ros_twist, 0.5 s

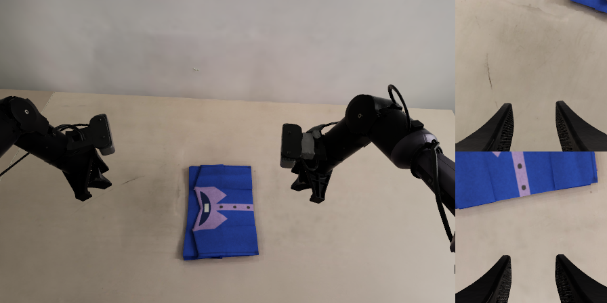R 329 -143 174, 4 31 -95, 100 -8 1, 35. L 305 280 176, 13 -27 -95, -90 -43 0, 35. Camera 9 -12 708, 58 4 -81, 7 -100 0

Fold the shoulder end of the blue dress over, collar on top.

finished: true
